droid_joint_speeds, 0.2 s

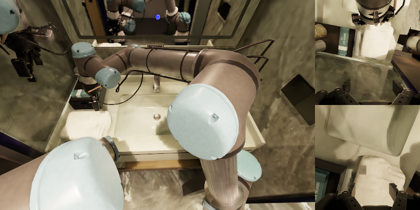R joints 139 -62 81 -114 -82 -59, 333 293 173, -4 17 -98, -95 -31 -1, 72. L joints -60 -62 -103 -98 103 -70, 308 431 406, 0 26 -97, -98 -19 -5, 88. Camera -113 4 751, 60 -5 -80, -5 -100 2

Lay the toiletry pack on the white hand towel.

[-0.03, -0.01, 0.00, -0.01, 0.05, 0.06, 0.18, -0.08, -0.04, 0.15, -0.09, 0.07, 0.02, 0.00]
